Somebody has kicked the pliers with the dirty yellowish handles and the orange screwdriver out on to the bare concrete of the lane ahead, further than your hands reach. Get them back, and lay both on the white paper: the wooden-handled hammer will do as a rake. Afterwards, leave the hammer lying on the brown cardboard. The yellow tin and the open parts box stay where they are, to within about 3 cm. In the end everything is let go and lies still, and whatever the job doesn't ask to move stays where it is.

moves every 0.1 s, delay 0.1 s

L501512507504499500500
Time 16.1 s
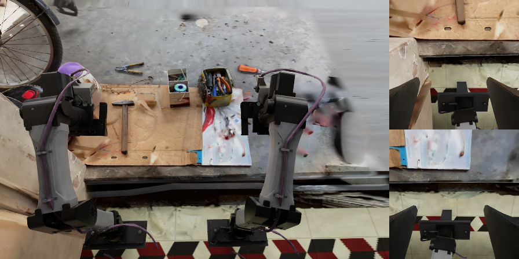C559 R555665347497590544600502502087 L422664346500589545600500499087

L502524515508499500500
L503542521514497500493
L506550524518496500493
L507557523519496500491
L506560525519495500495
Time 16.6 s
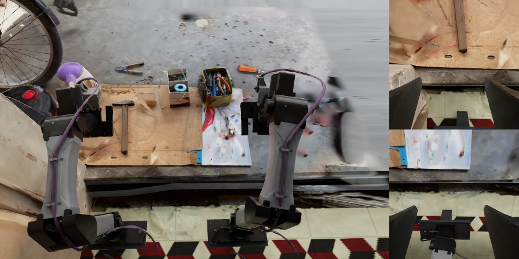C559 R555665347497590544600502502087 L421680358498578562600502501080

L506562525518495500492
L505562525518494500494
L505562525518494499492
L504564526517494499495
L503564520511495499494
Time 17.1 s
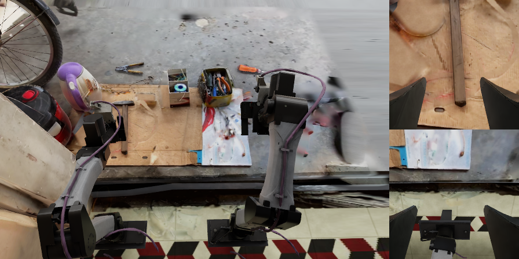C559 R555665347497590544600502502087 L423704374493551586600502507069

L502560515507495499500
L501540510505496500500
L501527506503497500500
L500513502
L500505501
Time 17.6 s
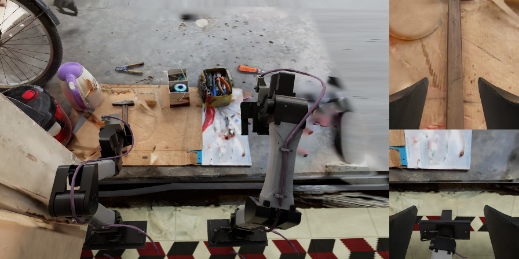C559 R555665347497590544600502502087 L424723381489540591599501511065

hold
hold
hold
hold
hold
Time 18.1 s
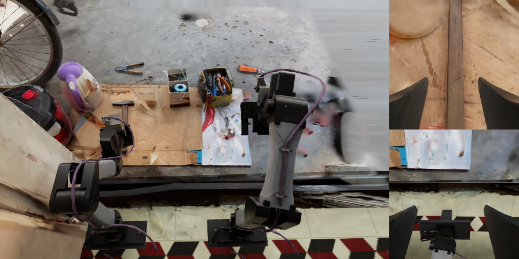C559 R555665347497590544600502502087 L424724381488540591599501512065

hold
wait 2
L502508501
L503515502
L503525501499500500492
L501529499499500500492
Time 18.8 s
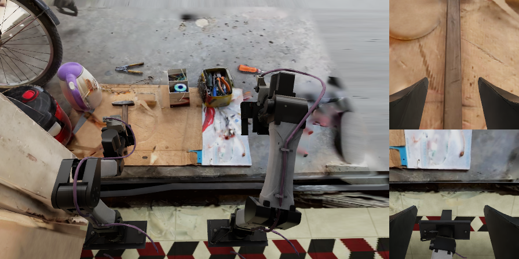C559 R555665347497590544600502502087 L425726382488538592599501512063

L500526498498499500491
L500522498498499500495
L500512499499500500495
L499510499
L500510497
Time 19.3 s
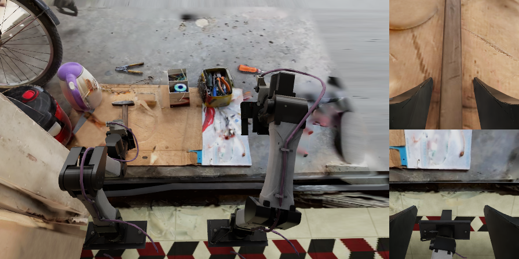C559 R555665347497590544600502502087 L425733382488537592599501513052

L500510497
L500510496497500500460
L500510496497500500460
L501510496496501500467
L501510496496501499476
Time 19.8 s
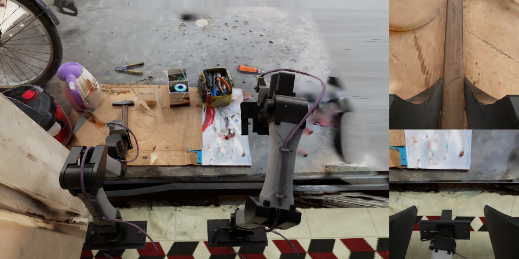C559 R555665347497590544600502502087 L424733383487536592599501514026

L501509496496501499476
L501509496496501499476
L501499496498501500490
L501489496499501500490
L501470496502501500490
L501452499506501500490
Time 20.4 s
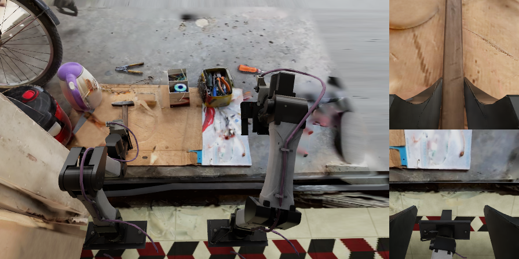C559 R555665347497590544600502502087 L425733382487538592599501513026

L502441511510500500490
L503432525515500499490
L506433553517499496490
L508432577519497493490
L510436593519496491490
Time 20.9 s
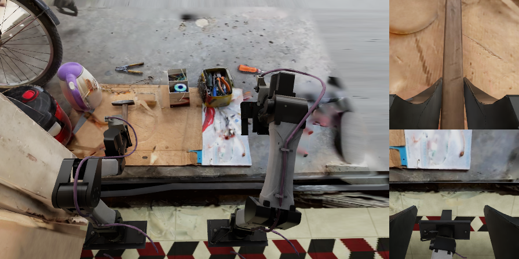C559 R555665347497590544600502502087 L426725385488540591599500513026

L511448592516496489490
L510457588513495488490
L509455588513495488490
L510449590515495488490
L510444591517495488490
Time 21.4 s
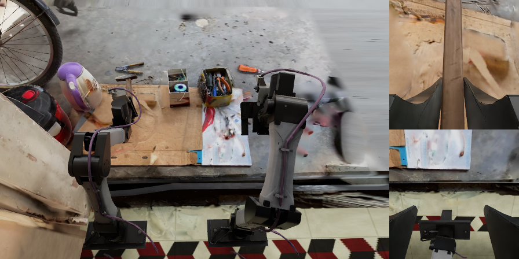C559 R555665347497590544600502502087 L429719418488535593597487518026

L511441590517495488490
L511442589516494488490
L509443578516495489490
L507443566516495490490
L504445548515496492490
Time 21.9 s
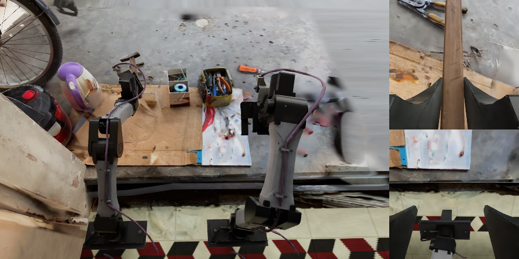C559 R555665347497590544600502502087 L433716451486531594594473523026

L502444536514497494490
L500446522513498496490
L499447514513499497490
L499449510512499498490
L499449510512499499490
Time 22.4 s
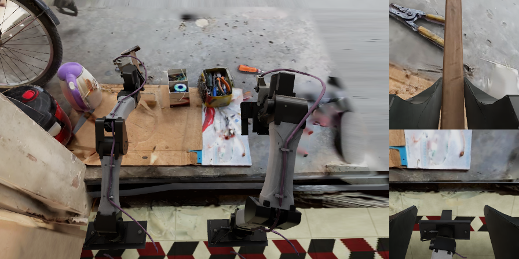C559 R555665347497590544600502502087 L434715460485530594591467525026

L499449510512499499490
L499450510512499500490
L499451509511499500490
L499451509511499500490
L499451509512500499490
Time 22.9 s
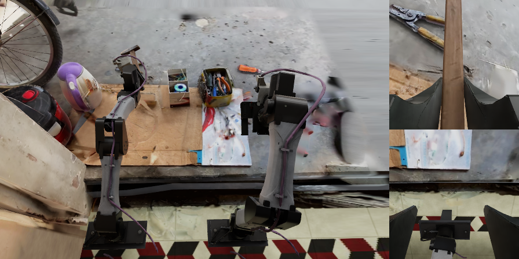C559 R555665347497590544600502502087 L434714460485529594591467525026

L499451509512500499490
L499451509511500499490
L499452509511500500490
L499452509511500500490
L499452509511500499490
L499452509511500499490
L499451509511500499490
L499452509511500500490
L499451509511500500490
L499451509511500500490
L499451509512500499490
L499451509512500499490
L499452509511500499490
L499452509511500500490
L499452509511500500490
L499452509511500499490
L499461511507500498490
L499472512503499497490
